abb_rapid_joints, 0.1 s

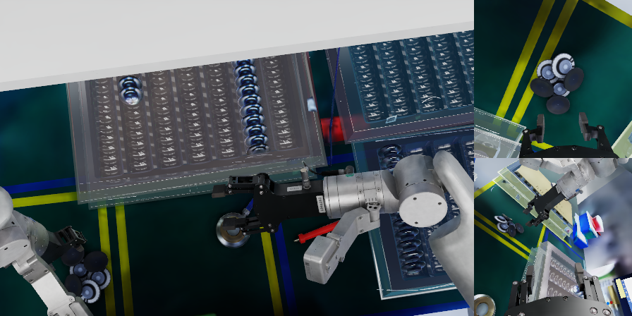R joints -5 28 -20 -113 -12 -28 57, 283 45 200, 5 97 -24, 67 14 73, 54. L joints -79 78 109 -115 20 -22 -64, 257 318 74, -8 -5 -100, -49 87 0, 47. Camera 170 49 1021, 22 -3 -98, -12 -99 0
T_ROB_R: MoveAbsJ [-5.1,27.5,-19.8,-112.6,-11.9,-28.2,57.2], vmax, fine, tool0;
T_ROB_R: g_MoveTo 53.8;
T_ROB_L: MoveAbsJ [-79.1,77.8,109.3,-114.8,20.2,-21.6,-63.7], vmax, fine, tool0;
T_ROB_L: g_MoveTo 47.1;

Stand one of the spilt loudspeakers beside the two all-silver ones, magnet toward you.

T_ROB_R: g_MoveTo 52.6;
T_ROB_L: MoveAbsJ [-77.3,72.2,110.3,-105.8,18.3,-27.8,-61.0], vmax, fine, tool0;
T_ROB_L: g_MoveTo 46.8;
